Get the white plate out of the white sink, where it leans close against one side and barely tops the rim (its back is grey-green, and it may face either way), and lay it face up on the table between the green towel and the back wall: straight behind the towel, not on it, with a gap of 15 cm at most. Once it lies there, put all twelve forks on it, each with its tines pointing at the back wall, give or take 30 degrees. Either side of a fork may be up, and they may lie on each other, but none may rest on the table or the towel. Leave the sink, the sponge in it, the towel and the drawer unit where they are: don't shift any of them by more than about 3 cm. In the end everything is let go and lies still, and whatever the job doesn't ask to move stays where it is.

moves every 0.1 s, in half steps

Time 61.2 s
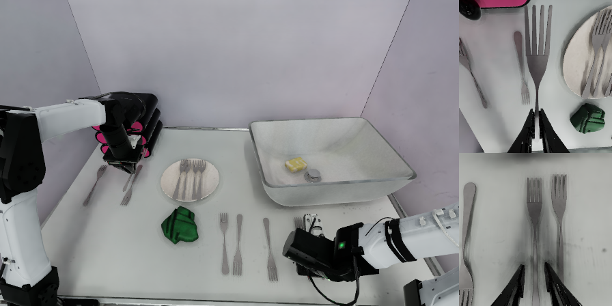C541 R557671335501587549600502494027 L429646393501599510600500492005

R504516501 L663498524493488493496
R504516501 L664518526493488493496
R504516501 L658536527495488493496
R504516501 L652546530497488492496
R504516501 L613556524497488494496
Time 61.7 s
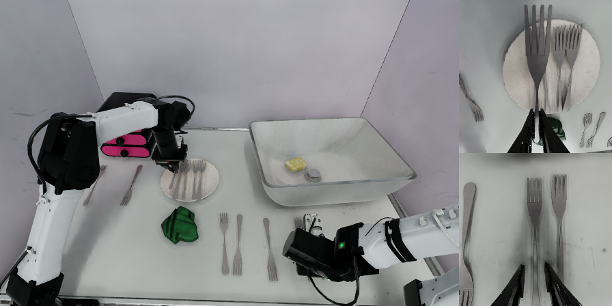C541 R557671335501587549600502494027 L461653400505600508600496492005

R504516501 L577566517497488496496
R506516501 L535554507497490496496
R504516501 L518538513503490495496
R504516501 L511514519507492495496
R504516501 L508506513505494495496
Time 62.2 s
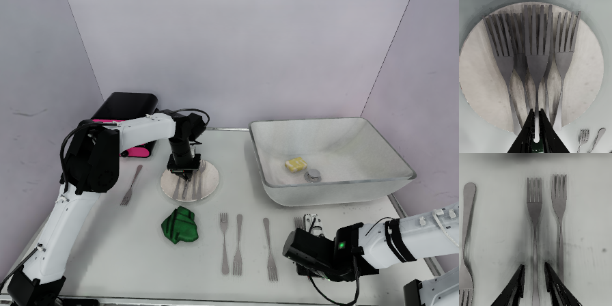C541 R557671335501587549600502494027 L469662400505600506600496495005

R504516501 L503504508502494498496
R504516501 L503504506
R504516501 L501504504
R504516501 L501504504
R504516501 L501502504
R504516501 L501502504
R504516501 L501502504
R504516501 L503502504
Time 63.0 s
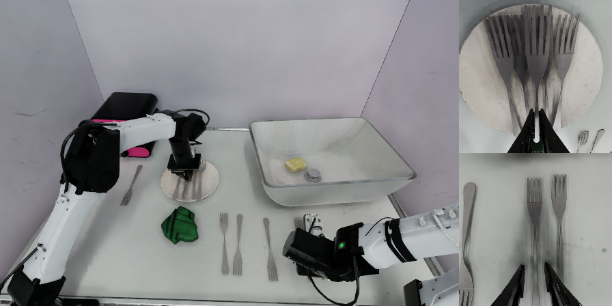C541 R557671335501587549600502494027 L469663400505600506600495496005

R504516501 L503502504
R504516501 L503502504
R504516501 L501502504
R504516501 L501502504
R504516501 L501502504
R504516501 L501502504
R504516501 L501502504
R504516501 L501502504
R504516501 L501502504
R504516499
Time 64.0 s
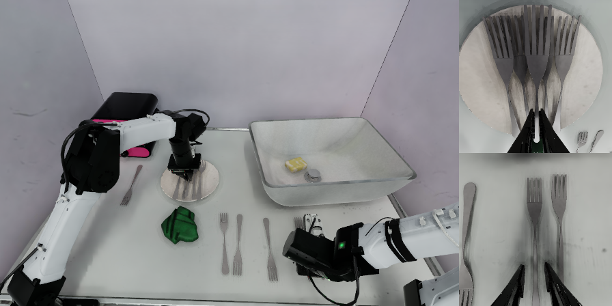C541 R557671335501587549600502494027 L469663400505600506600495497005

R504516501
R504516501
R504516501
R504516501
R504510501 L500498502502500498514
R504502501 L500498502502500500514
R504502501497498496473 L500476502500500500512
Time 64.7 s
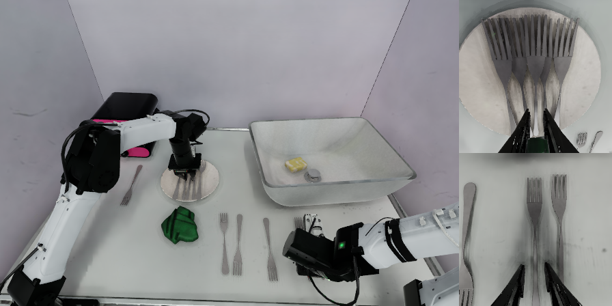C541 R557671335502587549600502494020 L470663401506600507600494497018

R504504501497498496473 L498452498
R504482499497498496486 L471440492
R504458501499498496494 L441438482496498503500
R491432493498498500494 L384446465491496507524
R472412490499500504494 L343436452491496507524
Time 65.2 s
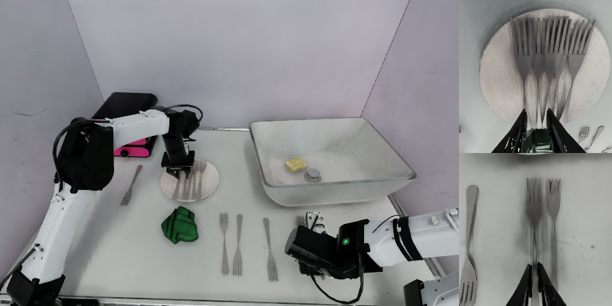C541 R558666334502588548600501494007 L461660399504600503600496501034

R431406474495498509494 L321428452495496507516
R404412455490498512494 L317432454499498504500
R375428464481496511494 L320448458
R362444482477496509494 L322468458501506504500
R360464527481496509494 L324484469503508506500
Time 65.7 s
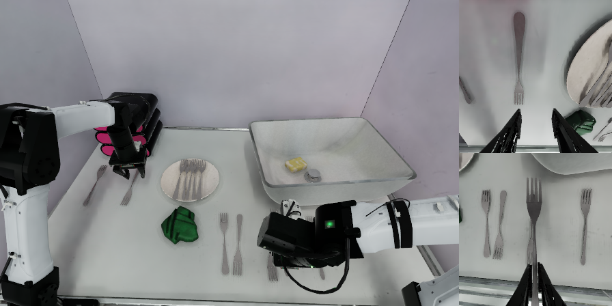C541 R534650329491590542599511499007 L424652392502600499599499510042

R361474557485496510494 L325492481505510505500
R372482594494496511494 L328508501505516505500
R378484617499496510494 L330520515503520508500
R386490632506494511494 L358532525501524508500
R387492640510494515494 L385546527497524508500
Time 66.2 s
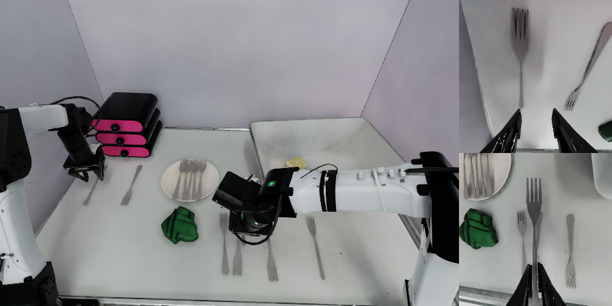C541 R510648348486591539598517495007 L391657392501600498599499512042

R391498650513494516494 L435552526497524507500
R392500656513494520494 L470548519501520506500
R392506659514494524494 L492524511503516506500
R396512661514496526494 L497508508505512505500
R400520658515496530494 L498504498501510504500
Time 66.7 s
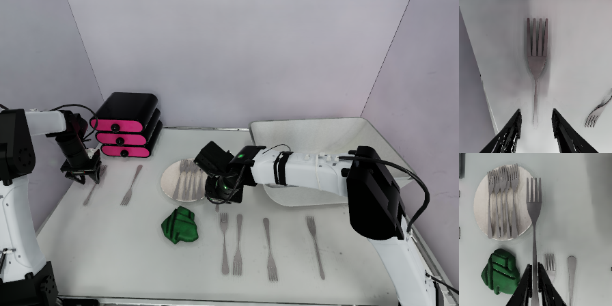C541 R493653376478588543596527494007 L385664396500600499600500506042

R404526656513496532494 L499504492497508505500
R422530627510496529494 L501512490496508503500
R438528600510496527494 L500520488496506503500
R460524558509494519494 L500526488496506503500
R468516533510494515494 L500532486494506503500
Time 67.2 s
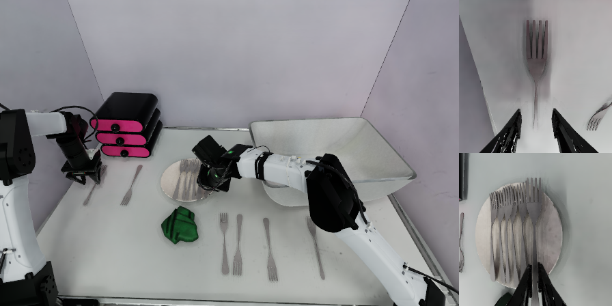C541 R484663395470584544593537493007 L385665396500600500600500505042

R471496524510494513494 L500532488494506503500
R475490522510494513494 L501530490494506503500
R483496519509494509494 L500528488494506503500
R484498516509494507494 L500526488496506503500
R486498514507496505494 L500526488496506503500
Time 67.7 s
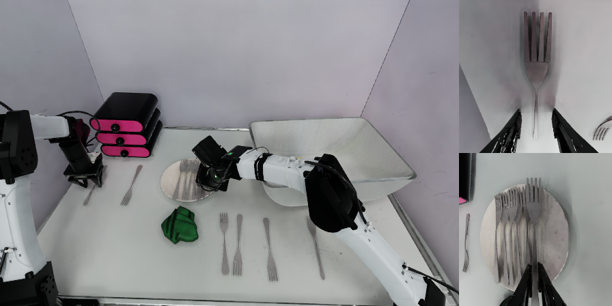C541 R482663396467583545592540495007 L385669396500600500600500505042

R488494516507496505494 L500524488496506503500
R486494516507496505494 L500526488494506503500
R486494516507496505494 L500530488494506503500
R486494516507496505494 L500530488496506503500
R486494516507496505494 L500528488496506503500
R486494516507496505494 L500528488494506503500
R486492514507496507494 L500528488494506503500
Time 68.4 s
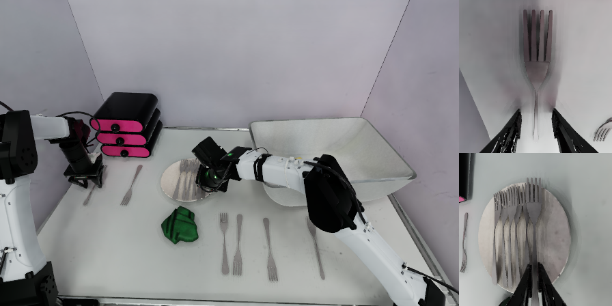C541 R482664396467583545592540496007 L385669396500600500600500505042

R486488512507498507494 L500528488496506503500
R489484510505498505494 L500528488496506503500
R495488507 L500528488494506503500
R497490507 L500530488494506503500
R497492507 L500528488496506503500
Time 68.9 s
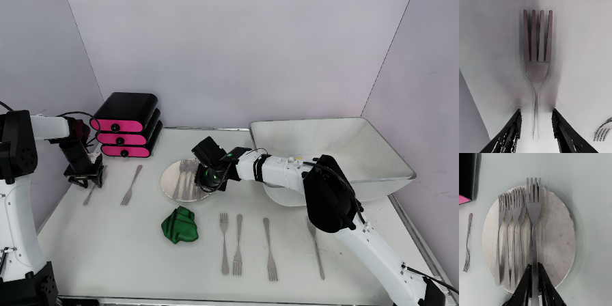C541 R480664397465581546591541497007 L385669396500600500600500505042

R497492507 L500528488496506503500
R499492506 L500530488494506503500
R499492504 L500528488494506503500
R501494504 L500528488496506503500
R501494504 L500528488496506503500
R501494504 L500528488494506503500
R501494504 L500530488494506503500
R501494504 L500528488494506503500
R501494504 L500528488496506503500
R501494504 L500528488494506503500
R501494504 L500528488494506503500
R501494504 L500528488496506503500
R501494504 L500528488496506503500
R501494504 L500528488494506503500
R501494504 L500528488494506503500
R501494504 L500528488496506503500
R501494504502502502514 L500514488496506503500
R501494504502502502514 L500498488494506503500
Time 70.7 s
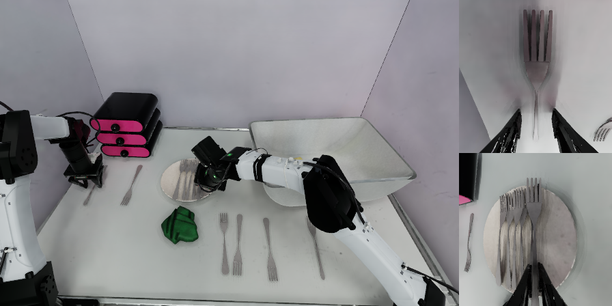C541 R480663397464581547591542498013 L385669396500600500600500505042

R501472504502502502513 L500498488494506503460
R502450502 L500500488494506503460
R519438481501504494500 L500476488496506503475
R538432456500506486500 L500450488496506503500
R576438410502510471522 L519422481496506503500
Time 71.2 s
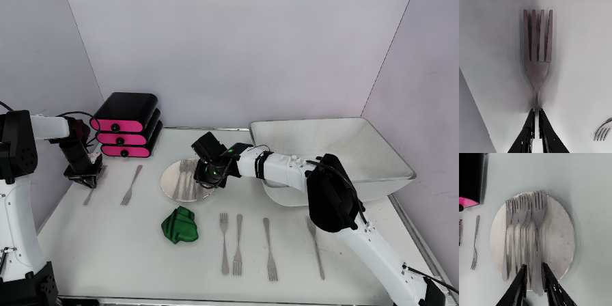C541 R482659396466581547592540497024 L385669396500600499600500505005

R605426377505516463522 L538392480500506502500
R620418357511516462514 L583370474506506499496
R625414358515518465500 L623354468510504499496
R641434370515518467500 L660368476510504497496
R656456382513518468500 L679394480503502493496
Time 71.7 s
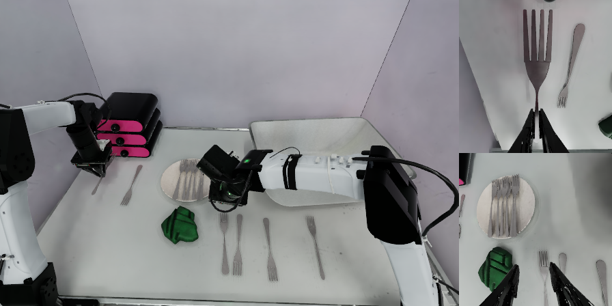C541 R501648369483585551598521497042 L403651393500600503600500500005

R670478390510516470500 L681432495497500490496
R674486393506514475500 L680456512495498491496
R677498401501512480500 L674486525491496493496
R676508407497510482500 L672516527487496494496
R678528417489508483500 L662546527485496496496
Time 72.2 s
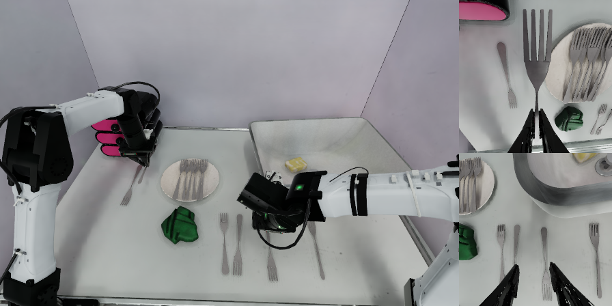C541 R531647349494586550599511494042 L439646400505600503600495496005

R678546421483506482500 L651560526488498498496
R675564426475504483500 L605568515490496499496
R671576428467504485500 L565572503492496499496
R645576438468502487500 L525556490494496501496
R615570445472498488500 L508538499
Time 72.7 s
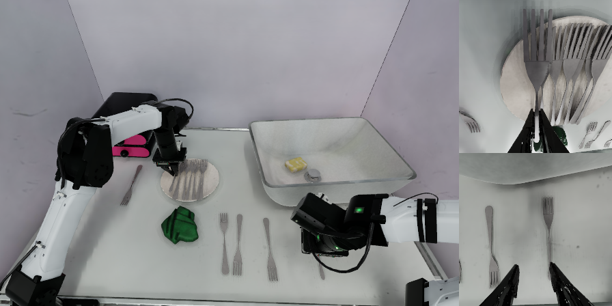C541 R561657337500592539599504489042 L457660403505600498600494496005

R569566461480494489500 L502522500
R539566476487494492500 L502514498
R518548487491496495500 L502506498
R513532492495498495500 L501506494
R513518492495500495500 L499506492
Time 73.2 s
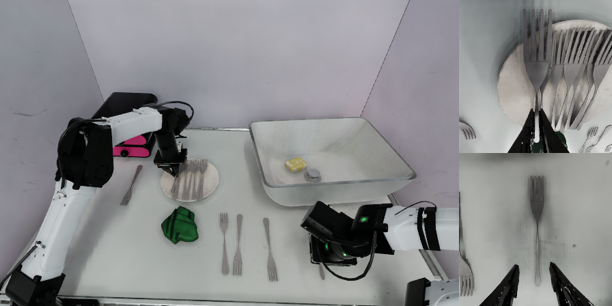C541 R565664335500594534600503491042 L457662404506600499600494497005

R515514490497500494500 L499506490
R518520487495500493500 L499506490
R520526487495500493500 L499506490
R522532485495500491500 L499506490
R526536484495500491500 L499506490
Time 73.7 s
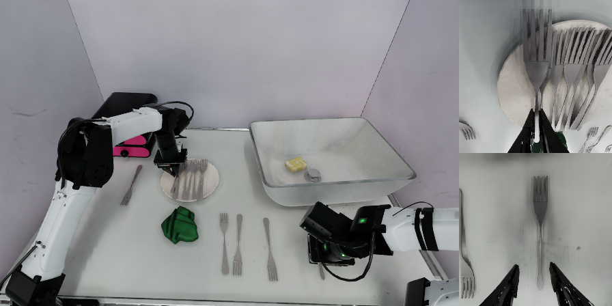C541 R565666335499594534600504492042 L457662404506600499600494497005

R524534484495502491500 L499506490
R522530487495502491500 L499504490
R520530487495502491500 L499504492
R522530487495502493500 L499504492
R524528486495502493500 L499502492
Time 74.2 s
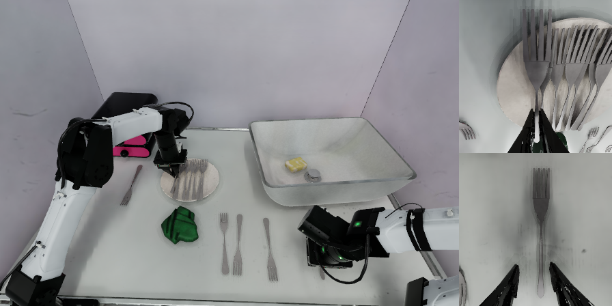C541 R564669335500594534600503492042 L457662404506600499600494497005

R524526484495502493500 L499502492
R522526487495502493500 L499502492
R524526484495500491500 L499502492
R524524484495500491500 L499502494
R524520484495500491500 L499502494
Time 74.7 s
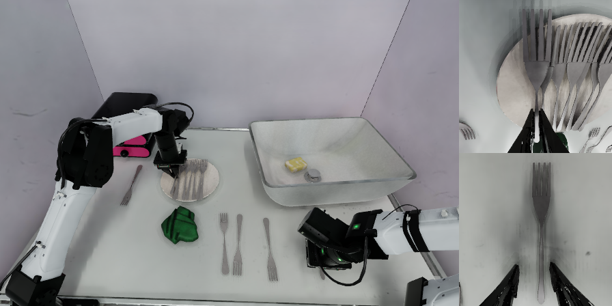C541 R564671335499594534600504492042 L457663403506600498600494497005

R524518484495502491500 L501500496
R526516484495502491500 L501498496
R526516484495502491500
R526516484495502491500
R526516484495502491500
R526516484495502491500
R526516484495502491500
R526516484495502491500
R526516484495502491500
R526510484495502491500 L500498498500500500514
R526502484495502491500 L498498498500500500514
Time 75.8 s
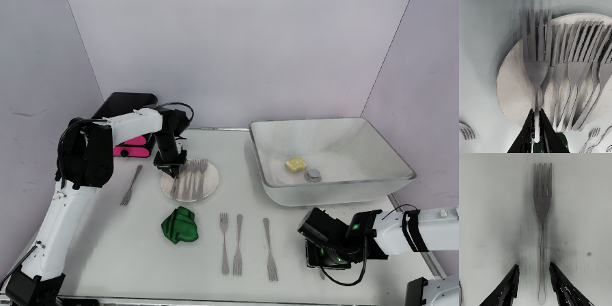C541 R564671335499594535600504492042 L457663403506600498600494497011

R526502484495502491460 L498476498500500500512
R526502484495502491460 L500452500
R522478487495502493475 L475436498506500501500
R518454487495500495494 L454422501513500504500
R497428482502500498494 L398430495523500507525
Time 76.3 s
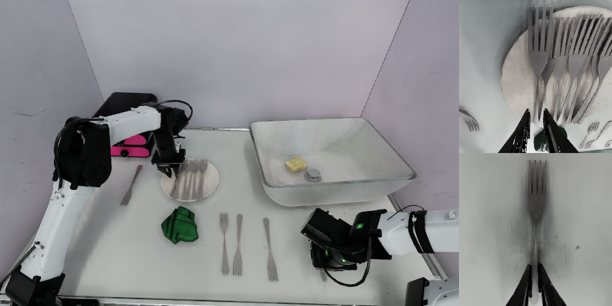C541 R567669333502595532600500492007 L455660401504600497600496497022

R473408482510500501494 L352432498534500509525
R434394465525500504494 L318456515544500510515
R414388452537502507494 L315478546554502510500
R395384459550508511494 L353510562550506509500
R386382480557514514494 L390532565544510508500
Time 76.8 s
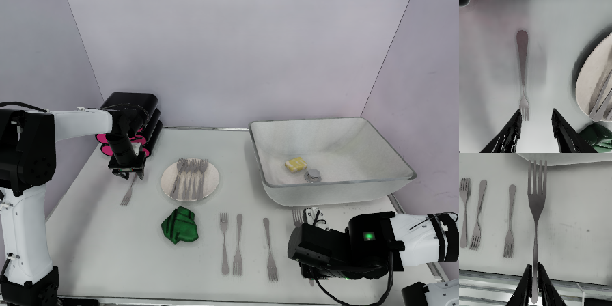C541 R549650324491589545600508503007 L422659397499599511600500503042

R378394524557520516494 L443534563533512505500
R371400555553520516494 L474530556527512504500
R368422590539518518494 L493512550523510503500
R363438611529516518494 L495508537516506502500
R366464631513512520494 L493508523508504503500
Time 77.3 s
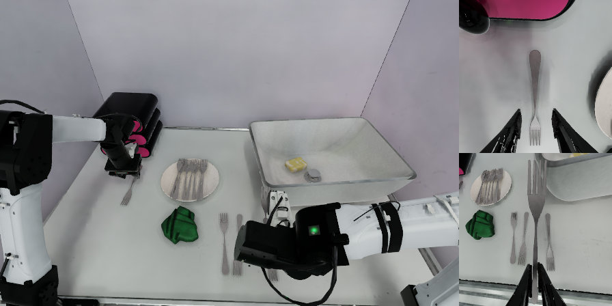C541 R522638334489578562598517496007 L418663403500598522600500499042

R365480639503506520494 L492508515507504503500
R365498641492498525494 L492514513505504503500
R364510635484492529494 L492522513505504503500
R366522633479488535494 L492528511505504503500
R366528631475484538494 L492532511
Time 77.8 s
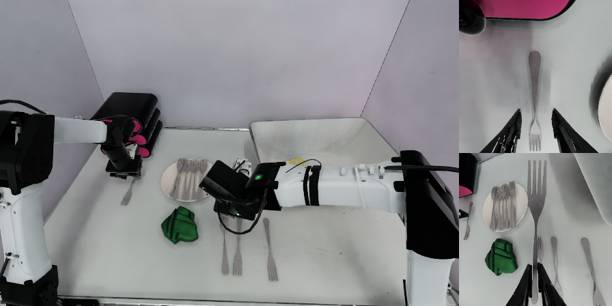C541 R501643362482581556595529489007 L418665403500597522600500499042

R368534631476482544494 L492530511
R368536633477480548494 L492528515505502503500
R372536630478478554494 L492524515505502503500
R372532630480476558494 L492524513505502503500
R392526603486478553494 L492524511
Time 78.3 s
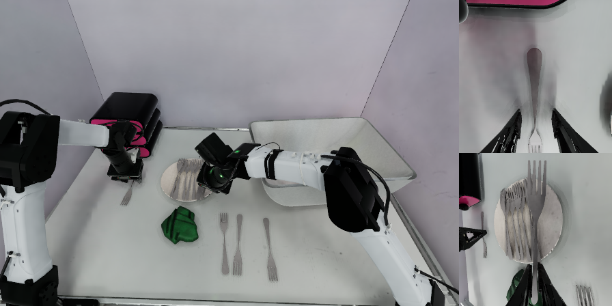C541 R482656390460582541586549486007 L418669403500598522600500498042

R410520578493478548494 L492522511
R437514536497482535494 L492524511
R447502514504486526494 L492530511
R454482505507488519494 L491528507
R462476506509492517494 L491528505
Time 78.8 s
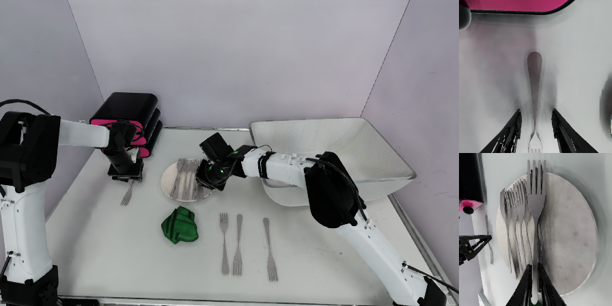C541 R476663397448578534580559487007 L418669404500597524600501499042

R468480505508494513494 L490528503
R472480504508494511494 L490530503
R474484504507494509494 L492528501
R476484504507494509494 L492530501
R476484504507496509494 L492530501
R476484504507496509494 L492528501
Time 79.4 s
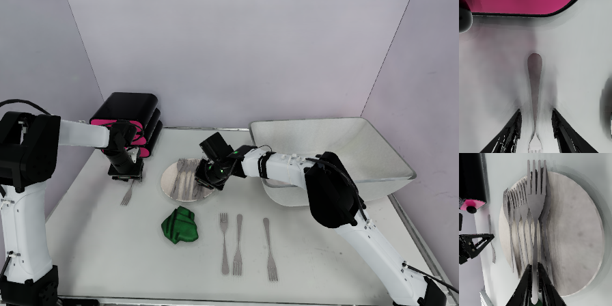C541 R475663397446577534579560488007 L418669405500597525600501499042

R476484504507496509494 L492528501
R478486503507496507494 L492530499
R478486503505496507494 L492528501
R478488501505496507494 L492528499
R480488501505496507494 L492528501
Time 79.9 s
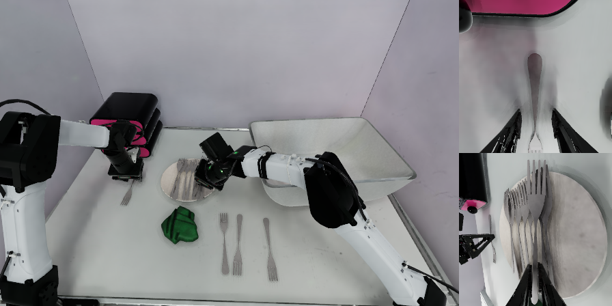C541 R475663397446577535578561488007 L418669405500597525600501499042

R480484501505496507494 L492530499
R480482501505496507494 L492530499
R482484501505496505494 L492528499
R482484501505496505494 L492528499
R482484501505496507494 L492530499
R482484501505496505494 L492530499
R482484501505496505494 L492528501
R482484501505496505494 L492530499
R482484501505496505494 L492528501
R482484501505496505494 L492530499
R484484500505496505494 L492528499
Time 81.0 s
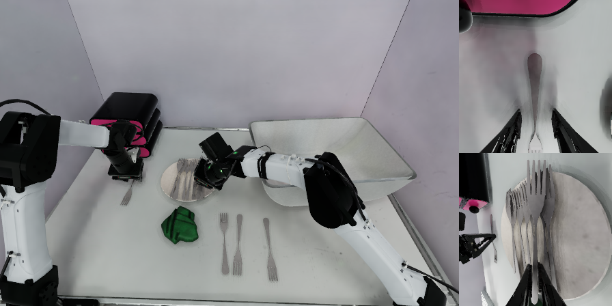C541 R474662397445576535578562489007 L418669405500597525600501499042

R486488500505498505494 L492528499
R490492501 L492528501
R494494503 L492530501
R496496503 L492530499
L492528499
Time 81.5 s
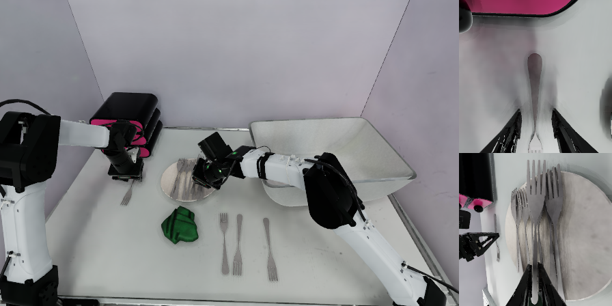C541 R473661397443574535577563491007 L418669405500597525600501499042

L492528499
R498498500500500500514 L492516499
R498498500500500502514 L492502499
R498476500500500502512 L492504501498502502460
R500456500 L492504501498502502460
R511444478499498492500 L492480501498502502476
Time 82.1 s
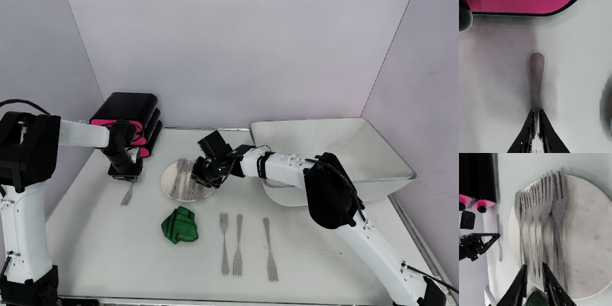C541 R472659398442573536576564492019 L418669404500597524600501499006

R522438454497498482500 L492456501498502502495
R548452402492496463511 L492422489499490508495
R569442364492494449511 L495392481502476512495
R589444339493492440507 L490376475508444513495
R602456331494492434500 L486370476514416514495
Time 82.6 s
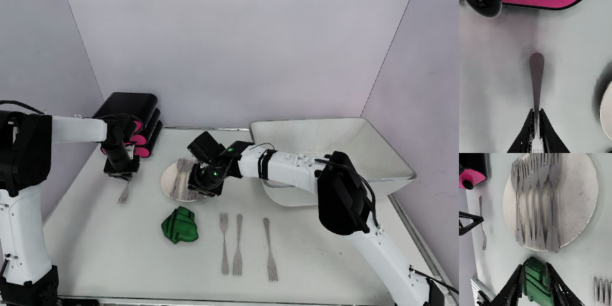C541 R476653377456585529588548495030 L417661400493598520599505511006

R617492333494494430500 L474396486513394506495
R628524340495496426500 L456428492510382501495
R628548354495500428500 L446466502508374497495
R622548371496502434500 L439492509505372495495
R604532408501506449500 L441528511504370499495
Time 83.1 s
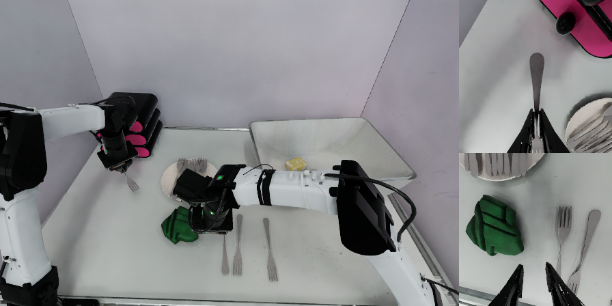C541 R490660346486597522599513504030 L414652400483597515572502570006

R590516440502508461500 L445558510501372504495
R571494475504510475500 L460572506501404506495
R554478496506510483500 L473574506503436508495
R547472505506510489500 L479554509507464507495
R544472508506510489500 L480542513509480507495
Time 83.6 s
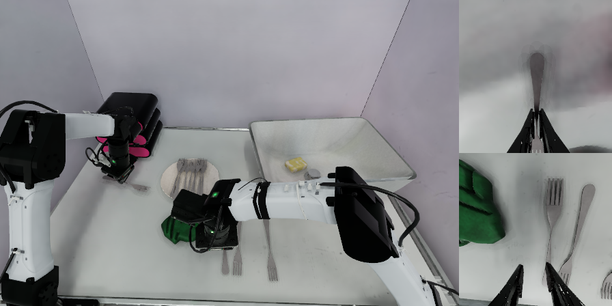C541 R494664340495598522600504505030 L410665400478598503533505594006

R541472506505510491500 L479528511507488507495
R541474506505510491500 L481516511505492507495
R541474506505510491500 L481508509503494508495
R541474506505510491500 L481506507501496508495
R541474506504510489500 L481506505501498508495
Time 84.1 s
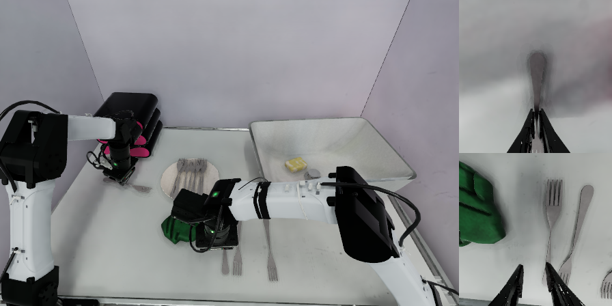C541 R494663340495597522600504505030 L410667401478598504530503595006

R541476506504510489500 L481506505501498508495
R541474506504510489500 L481504505501498508495
R542474508505510491500 L480504503501498508495
R540474508505508491500 L480504503499498508495
R540474508505508491500 L480504503499498508495
R539474506505508491500 L480504503499498508495
R539474506505508491500 L480504503499498508495
R539476506505508491500 L480504503499498508495
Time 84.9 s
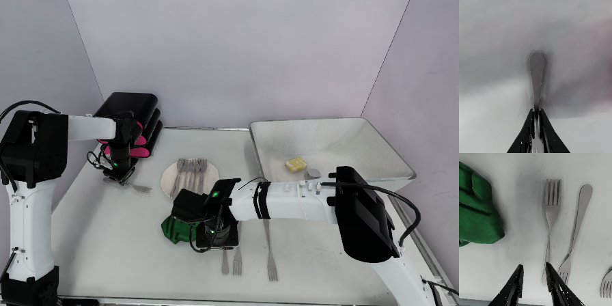C541 R495663340496598522600503504030 L409668401477597504530503595006

R539474506505508491500 L482502503501498506495
R539474506505508491500 L486500504
R541476506504508489500 L492496503
R541476506504508489500 L498496502
R541474506505508491500 L500496502
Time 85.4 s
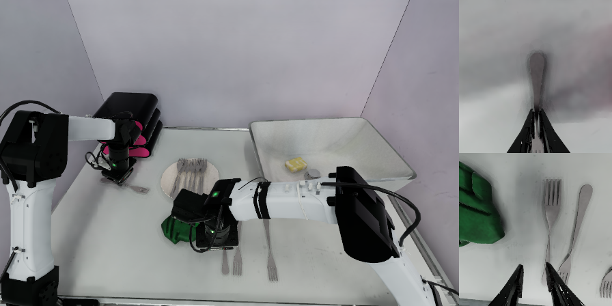C541 R495663340496598522600503504030 L407668401475597504529504596006

R539474506505508491500 L500498502
R539474506505508491500 L500498502
R541476506504508489500
R539476506505508491500
R539476506505508491500
R539476506505508491500
R541476506504508489500
R541476506504508489500
R535478505505508491500
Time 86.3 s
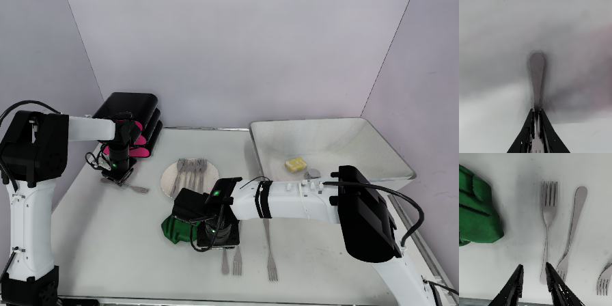C541 R495662340496597523600503504030 L407669401475597504529503596006

R533484503503506492500 L500496502
R531486504503506492500 L500494502
R531486504503506492500 L500494502
R533500507503504492507 L500494502500500500518
R536512511503504493507 L500494502500500500518
R534522513503502493505 L500472502500500500516
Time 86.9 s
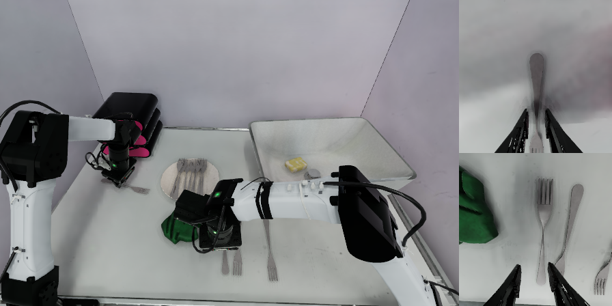C541 R498664340499598522600500504036 L407669401475597504529503596022

R527522516503504495500 L500448502
R517514518 L500436498498522500500
R512514514 L502424498496544503500
R516520510 L501422492492576503519
R518522510 L502426486489598506519
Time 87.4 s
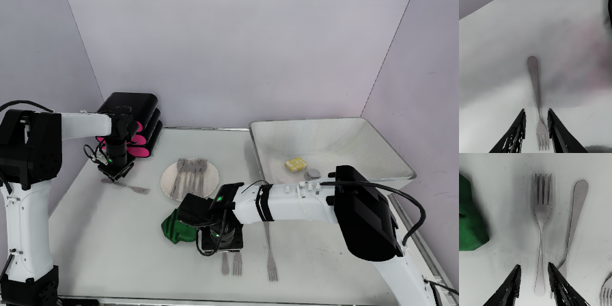C541 R498667341498597523600502503037 L407661400475597507546506589035

R520526509503502493500 L501442478485614508512
R520528509503502493500 L502458471481622509500
R520530509503502493500 L503468477479624509500
R522532509503502492500 L506470489481626507500
R524532509501502492500 L508472499481628505500
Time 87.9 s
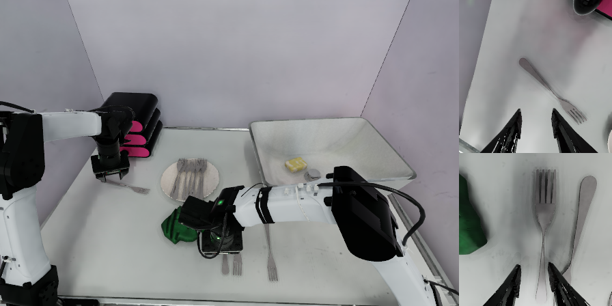C541 R498670341496597523600504503037 L406656394475596510590520539041

R524534509501502490500 L508474503480628503500
R525536506501502490500 L509478507480628501500
R525538506500500488500 L509482509480628501500
R527538506500500488500 L510484511480628499500
R527534506500502488500 L512484514480628499500
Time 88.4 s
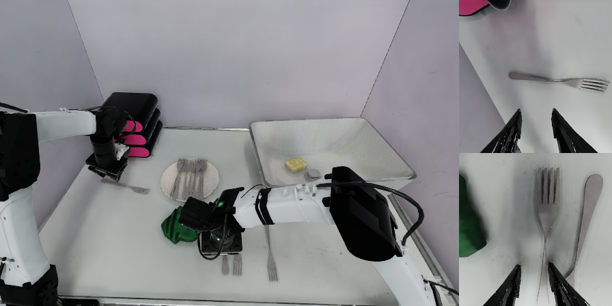C541 R497671341495597524600504503037 L405655392479597511591524467041

R527532506500502488500 L513486520479628497500
R527532506500502488500 L514488524477628497500
R527532506500502488500 L516494528477628497500
R527532506500502488500 L516508524473628498500
R527532506500502488500 L516516516473620496500
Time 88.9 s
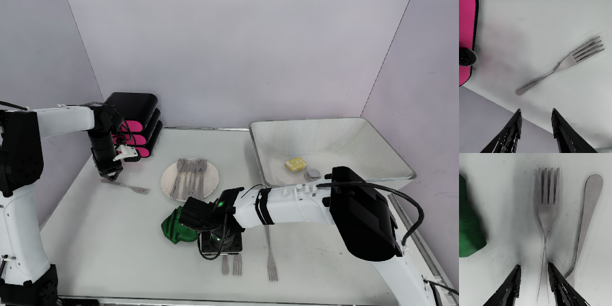C541 R497671341495597524600504503037 L403655395483598511547518413041

R527532506500502488500 L516514514475608496500
R527532506500502488500 L516508512481588493500
R527532506500502488500 L516504510485572492500
R527532506500502488500 L516504510486560490500
R527532506500502488500 L516504510487554492500
